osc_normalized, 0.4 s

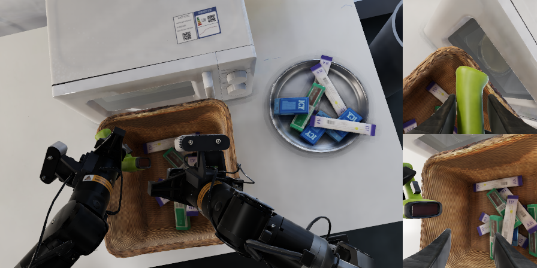R 226 -20 275, 40 42 -81, -8 -87 -49, 43. L 309 116 256, 67 -3 -74, 57 -62 54, 31. Camera 158 -104 889, 22 6 -97, -16 -98 -10

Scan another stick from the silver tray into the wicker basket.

[0.127, -0.312, -0.052, -0.120, 0.010, 0.114, -0.19, 0.000, 0.000, 0.000, 0.000, 0.000, 0.000, 1.00]
